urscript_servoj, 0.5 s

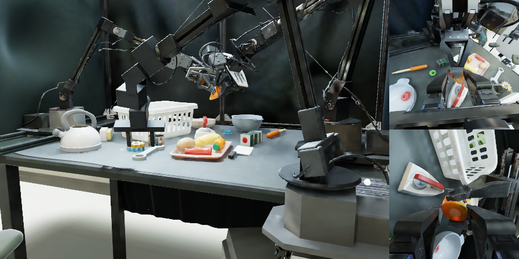R joints -21 -13 40 -2 16 -73, 146 -82 169, 25 68 -69, 48 53 70, 32. L joints 34 30 -6 -73 63 92, 148 -78 165, -54 -73 -41, -84 52 19, 30. Camera -1022 -497 248, 90 39 -17, 40 -92 -1
servoj([-0.3662, -0.2331, 0.6902, -0.0280, 0.2859, -1.2680]) # right
rq_move(127) # right
servoj([0.5999, 0.5231, -0.1107, -1.2656, 1.0966, 1.6080]) # left
rq_move(134) # left

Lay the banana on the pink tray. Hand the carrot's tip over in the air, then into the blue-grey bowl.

servoj([-0.3663, -0.2103, 0.6879, -0.0287, 0.2843, -1.2683]) # right
rq_move(255) # right
servoj([0.6017, 0.5239, -0.1120, -1.2650, 1.0978, 1.6115]) # left
rq_move(255) # left
